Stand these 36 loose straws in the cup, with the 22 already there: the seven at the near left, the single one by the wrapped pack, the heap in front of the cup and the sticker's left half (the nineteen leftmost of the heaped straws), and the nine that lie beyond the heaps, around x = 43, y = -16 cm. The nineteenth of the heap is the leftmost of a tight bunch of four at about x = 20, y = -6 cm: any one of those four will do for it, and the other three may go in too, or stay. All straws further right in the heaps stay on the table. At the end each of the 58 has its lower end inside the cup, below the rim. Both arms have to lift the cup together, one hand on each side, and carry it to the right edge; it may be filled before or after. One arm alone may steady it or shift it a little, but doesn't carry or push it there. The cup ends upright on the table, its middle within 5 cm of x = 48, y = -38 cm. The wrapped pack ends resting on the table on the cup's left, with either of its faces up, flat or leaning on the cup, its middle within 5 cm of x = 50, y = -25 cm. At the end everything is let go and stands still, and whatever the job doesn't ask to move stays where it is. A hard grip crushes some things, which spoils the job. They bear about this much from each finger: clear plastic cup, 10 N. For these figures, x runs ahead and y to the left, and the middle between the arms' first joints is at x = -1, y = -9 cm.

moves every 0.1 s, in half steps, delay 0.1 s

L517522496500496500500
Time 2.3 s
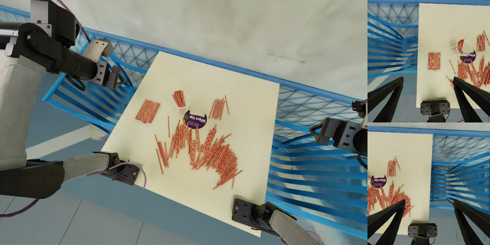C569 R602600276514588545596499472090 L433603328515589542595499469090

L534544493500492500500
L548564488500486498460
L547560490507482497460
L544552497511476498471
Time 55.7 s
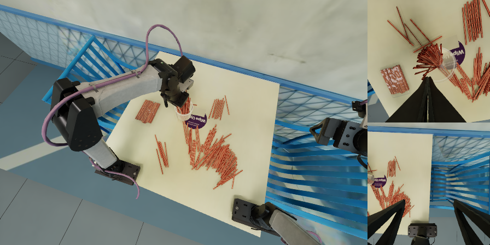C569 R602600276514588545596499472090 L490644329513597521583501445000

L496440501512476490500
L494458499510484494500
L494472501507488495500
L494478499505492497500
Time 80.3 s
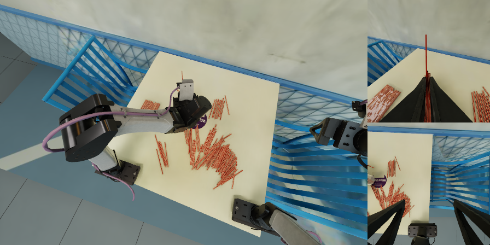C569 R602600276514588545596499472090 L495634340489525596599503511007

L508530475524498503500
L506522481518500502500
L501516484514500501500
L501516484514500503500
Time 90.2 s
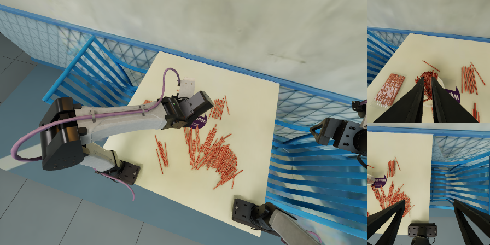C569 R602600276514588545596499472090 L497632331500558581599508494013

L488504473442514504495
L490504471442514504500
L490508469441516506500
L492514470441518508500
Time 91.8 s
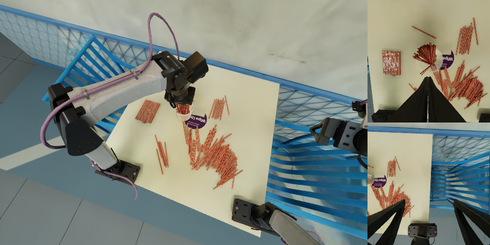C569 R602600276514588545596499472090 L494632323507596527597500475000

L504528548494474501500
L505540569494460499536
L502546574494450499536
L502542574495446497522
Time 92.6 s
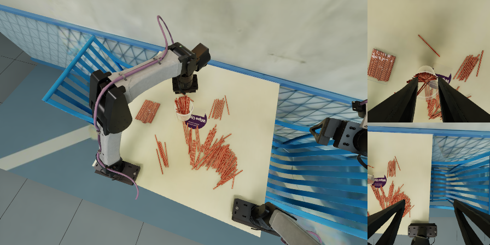C569 R602600276514588545596499472090 L498644345500597524599497515036

L489556567496446501500
L483548548495456503500
L480554543495464505500
L481560541497468505500
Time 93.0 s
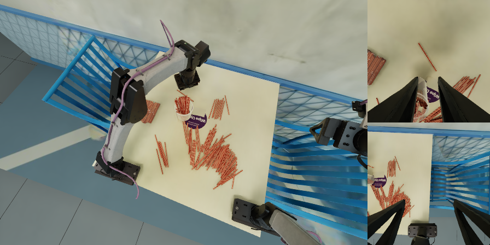C569 R602600276514588545596499472090 L498652354496598522594496534036

L482568543497470503500
L481554531497476505500
L482550525499484504500
L487542524502488502500
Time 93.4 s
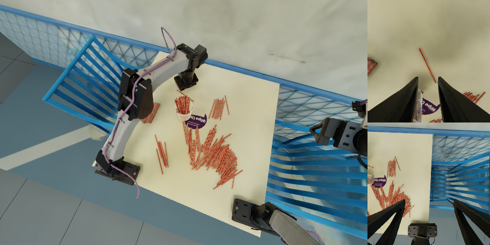C569 R602600276514588545596499472090 L496662360493598518589498546036

L489542522503492503500
L486552517501492504500
L483552513499492506500
L482548508497494505500
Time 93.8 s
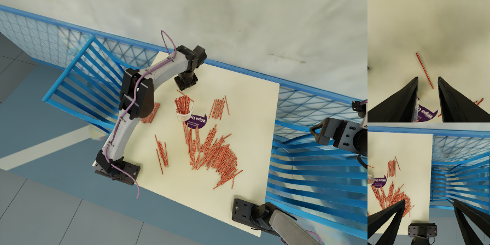C569 R602600276514588545596499472090 L497664362494598520588495548036

L482542508499494506500
L483540504499496506500
L483540504496496507500
L483540502496496507500
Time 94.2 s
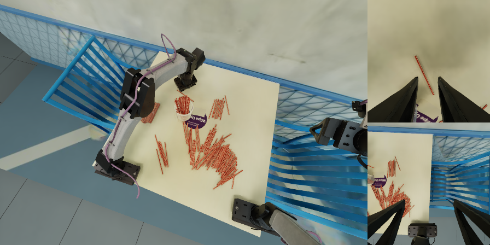C569 R602600276514588545596499472090 L496668363494598520587495549036

L483538504496496507500
L485528505499496506500
L485522503
L487520503
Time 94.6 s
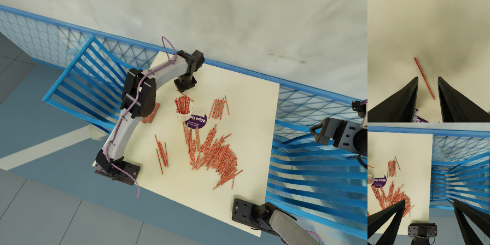C569 R602600276514588545596499472090 L496671364494598520587496549036

L486520499499498506500
L484520499499498506500
L484520499499498506500
L484516499499498506500
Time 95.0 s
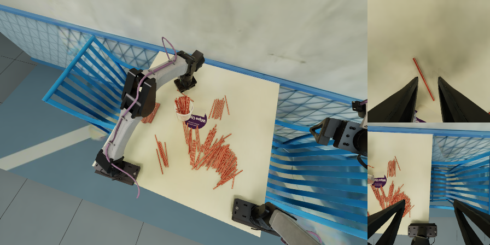C569 R602600276514588545596499472090 L496671364494598520587496549036

L485512501499498506500
L486510499499498506500
L484510499499496506500
L484510499499496506500
L484510499499498506500
L484510499499498506500
L484510499499498506500
L484510499497498505500
L484510499499498506500
L486510499499498506500
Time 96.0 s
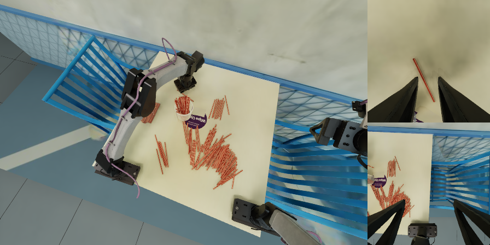C569 R602600276514588545596499472090 L496672364494598520587495549036

L486510497499498506500
L488508497499498506500
L488508497499498506500
L490508498
L490508498
L490508498
L490508498
L490508498
L490508498
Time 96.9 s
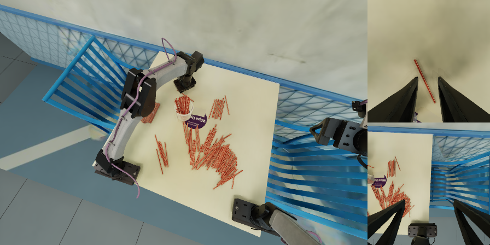C569 R602600276514588545596499472090 L495672364493598520587496549036

L490508498
L486510499497498503500
L483512502497496503500
L483514502495496503500
L484518499495496505500
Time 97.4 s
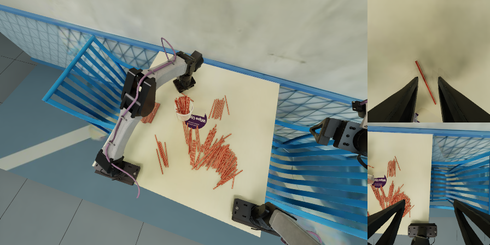C569 R602600276514588545596499472090 L494672365492598520587497550036

L489522495495498505500
L495518495
L499516496497500503500
L497518495
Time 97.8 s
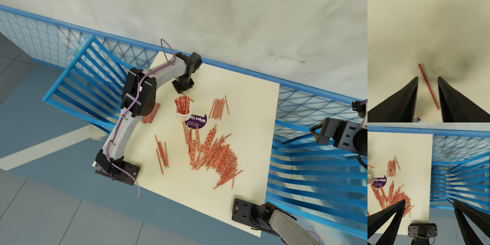C569 R602600276514588545596499472090 L492675365490598518586499551036

L497520495495500503500
L497522493
L497524493495500503500
L497520493
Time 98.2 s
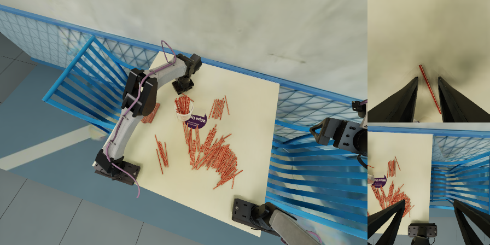C569 R602600276514588545596499472090 L492677364489598517586501551036

L500500500500500500500
hold
L500498500
hold
L499514496
L497528493498500498500
L497528493498500498495
L497528493498500498495
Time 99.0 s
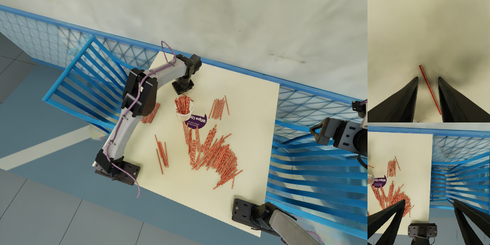C569 R602600276514588545596499472090 L491677364489598517586500551035

L497526493496500499494
L497526493496500499494
L499526494496500499494
L499526494496500499494
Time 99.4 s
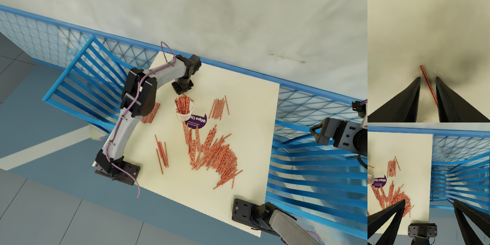C569 R602600276514588545596499472090 L491677364489598518586500551026

L500526492494500499494
L500526492494500499494
L500526492494500499494
L501526494497500497494
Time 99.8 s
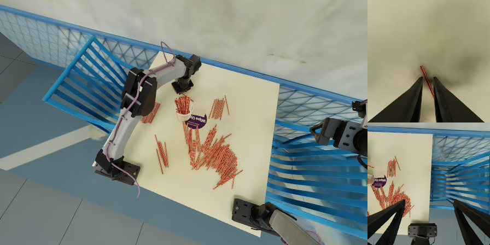C569 R602600276514588545596499472090 L491677364489598518586500551018

L501526494495500497494
L502526492494500499495
L502526492494500499495
L502526492494500499495
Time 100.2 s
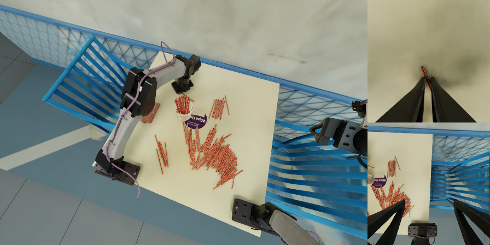C569 R602600276514588545596499472090 L491677364489598518586500551010

L504526493495500497495
L504526493495500497500
L504526493495500497500
L504526493495502497500
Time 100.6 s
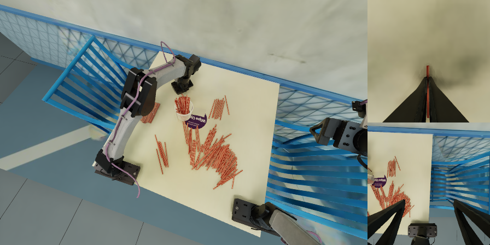C569 R602600276514588545596499472090 L490677364488598518586501551003

L504526493495500497500
L505508495494500499507
L507492497
L508460500498502500500
L506430499502502500500
L503386503515506505500
L502352509528510510500
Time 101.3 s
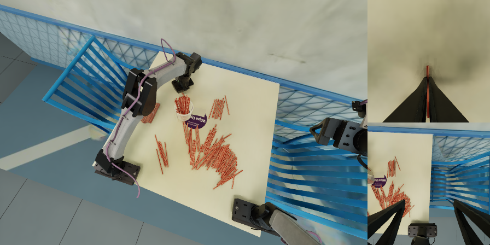C569 R602600276514588545596499472090 L491674365488598518586502551003

L497322514542512515500
L505340513539512511500
L506330520543512511500
L500330520546512514500
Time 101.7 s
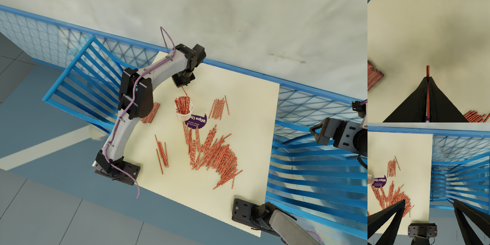C569 R602600276514588545596499472090 L491658366483594531588501548003

L492322519549512519500
L492352510540510515500
L496352499544512514500
L497358487548512517500
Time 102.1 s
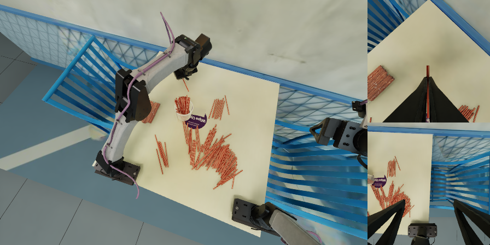C569 R602600276514588545596499472090 L491642369478585547590500543003

L498370463553514520500
L507378450560516517500
L510400437560514515500
L514414437561512511500
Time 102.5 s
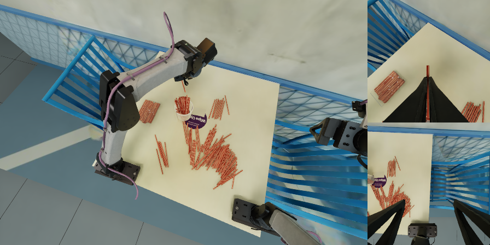C569 R602600276514588545596499472090 L490630358472570565594506534003

L514426456554508506500
L510436463549506502500
L507438469543502499500
L503442468539502498500
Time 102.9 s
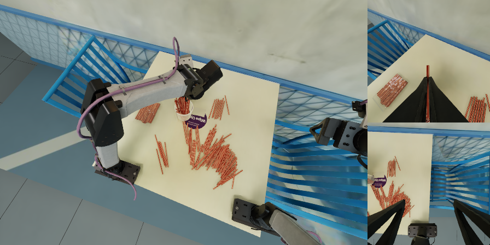C569 R602600276514588545596499472090 L492628350473557578596507528003

L504442470535502498500
L506444475530502494500
L502444480528500494500
L500448484524500495500
